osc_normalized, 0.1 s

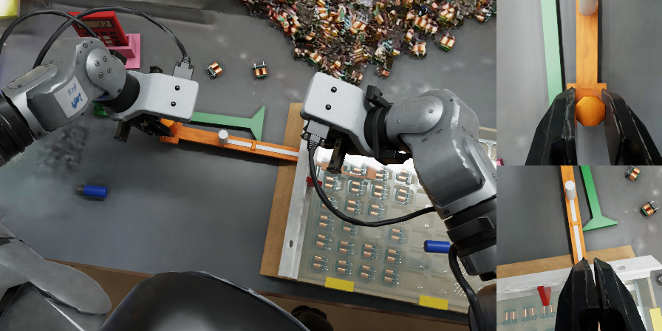R 298 37 115, -12 63 -77, 99 17 -2, 3. L 240 211 50, 12 -42 -90, -96 -29 1, 18. Camera 100 17 724, 20 11 -97, 47 -88 0

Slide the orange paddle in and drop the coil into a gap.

[-0.005, 0.023, -0.007, 0.011, -0.004, 0.000, 0.92, 0.000, 0.000, 0.000, 0.000, 0.000, 0.000, 1.00]
